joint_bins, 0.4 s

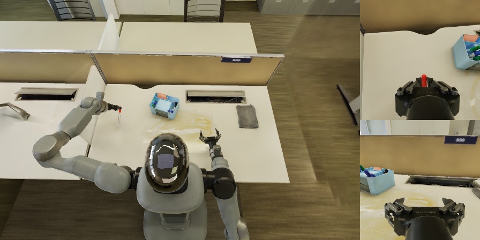R joints -106 73 32 128 13 -15 -1, 419 -225 101, 95 13 -28, 14 -99 0, 102. L joints -45 -13 101 -87 -97 41 10, 568 410 130, 48 -27 -83, -26 -95 16, 16. Camera -167 -44 1301, 48 1 -88, 2 -100 0

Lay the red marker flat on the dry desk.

128 128 128 128 128 128 128 255 105 102 180 139 79 128 89 0
